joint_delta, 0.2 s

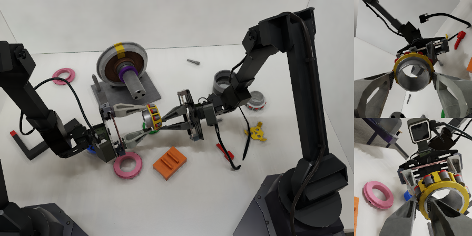R joints 12 45 32 -91 -90 -29, 266 -14 122, -24 97 2, 72 16 67, 11. L joints -11 38 52 64 -90 59, 277 33 141, 24 -97 -1, -49 -11 -87, 62. Camera -119 -3 715, 56 -8 -83, -15 -99 -1

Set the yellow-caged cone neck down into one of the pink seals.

R500500500500500500489 L500500500500500500501
